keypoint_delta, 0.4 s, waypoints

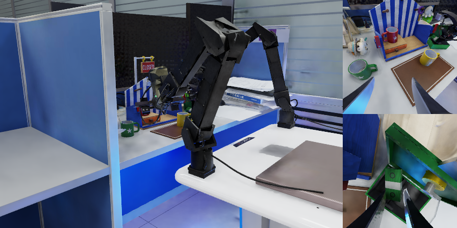R 114 322 1353, -31 92 23, 60 0 80, 31. L -53 247 1050, -19 46 87, 97 -5 24, 65. Camera 365, 0 25 97, 100 0 0

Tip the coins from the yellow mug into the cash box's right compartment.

R612448541456471473421475480 L533592578589426492577417561
